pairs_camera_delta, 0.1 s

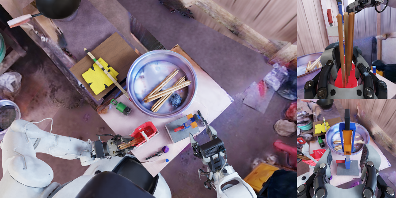R 179 114 848, -39 -80 46, 91 -39 9, 62. L -69 185 996, 86 -27 -44, 24 96 -11, 20. Camera 1176, 0 -23 -97

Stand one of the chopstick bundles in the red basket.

R: position x=+0 y=+0 z=+0 rotation rx=-0.1 ry=+0.0 rz=+0.1 grip=+1 | L: position x=+3 y=+3 z=-2 rotation rx=+0.1 ry=-0.1 rz=+0.0 grip=-3
